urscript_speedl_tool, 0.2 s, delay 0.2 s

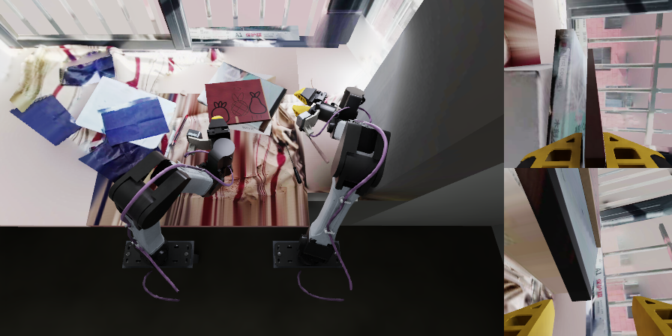R 165 753 528, -85 15 51, -3 -97 24, 50. L -98 740 442, -16 12 98, 2 -99 13, 8. Camera 863, 2 94 35, 100 -2 0

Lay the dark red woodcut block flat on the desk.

speedl(in_tool([0.000, 0.000, 0.000, 0.00, 0.00, 0.00]), a=5) # right
rq_move(117) # right
speedl(in_tool([-0.017, 0.016, -0.068, 0.06, -0.72, 0.09]), a=5) # left
rq_move(255) # left
